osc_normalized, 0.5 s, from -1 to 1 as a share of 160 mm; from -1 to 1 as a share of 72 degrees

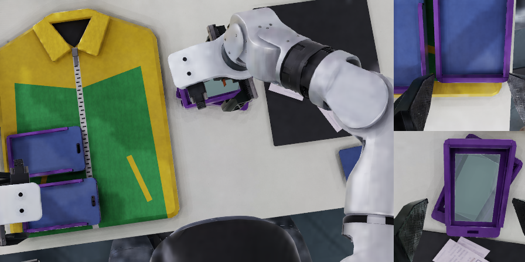R 305 -44 56, -6 24 -97, 99 14 -3, 81. L 157 255 52, 0 -36 -93, -100 1 0, 66. Camera 93 17 987, 15 -2 -99, -14 -99 0

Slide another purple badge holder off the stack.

[-0.008, 0.004, 0.002, 0.000, 0.000, 0.000, -0.99, 0.001, 0.000, -0.004, 0.000, 0.000, 0.000, -0.26]
